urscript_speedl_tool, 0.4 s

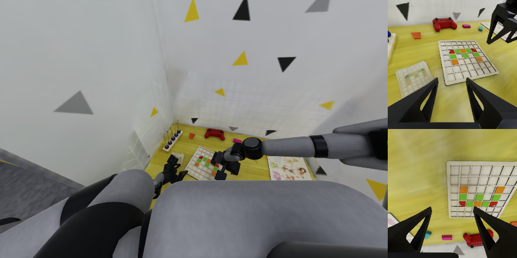R 157 568 254, 1 100 0, -88 1 47, 88. L -64 589 260, 64 50 58, 72 -15 -68, 59. Base. Camera 664, 0 72 69, 100 0 0

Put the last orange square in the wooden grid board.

halt
